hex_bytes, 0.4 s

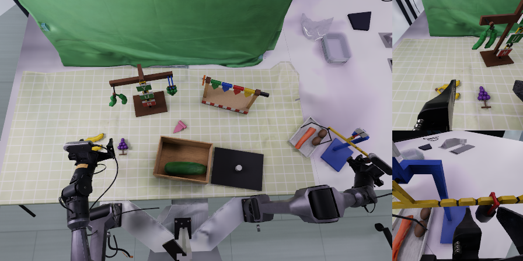R 733 890 165, 59 52 62, 73 -1 -68, 48. L -319 853 220, -3 57 82, 100 0 4, 97. Camera 1045, 5 95 30, 100 -6 0

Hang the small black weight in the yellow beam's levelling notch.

7F78028068008008007DB800800800800800800001
